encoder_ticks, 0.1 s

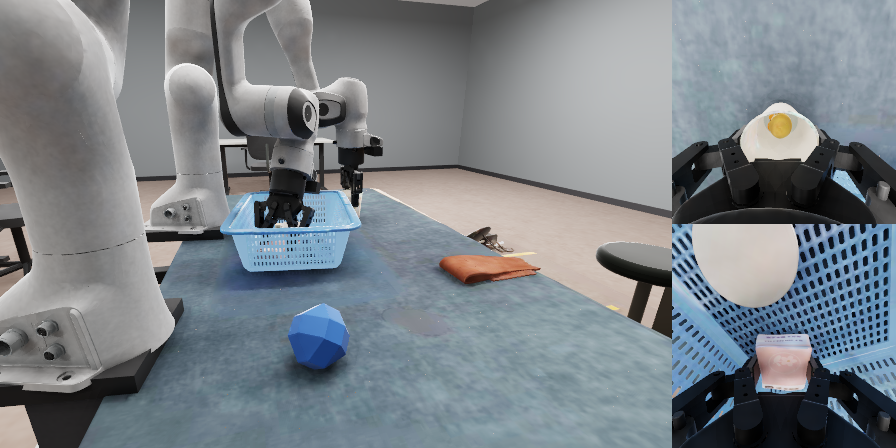R joints 18 17 34 -146 -18 134 -41, 202 18 38, -20 -36 -91, 89 -45 -2, 48. L joints 18 8 -10 -154 5 163 -50, 408 299 62, 0 0 -100, 15 -99 0, 66. Camera 240 -663 294, 12 95 -30, 99 -13 0
2249,2236,2439,383,1844,3572,1586,48,2252,2143,1932,294,2104,3898,1476,66

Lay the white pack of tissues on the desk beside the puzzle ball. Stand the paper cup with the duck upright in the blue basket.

2205,2088,2483,377,2007,3452,1525,7,2257,2026,1913,287,2036,3789,1524,66
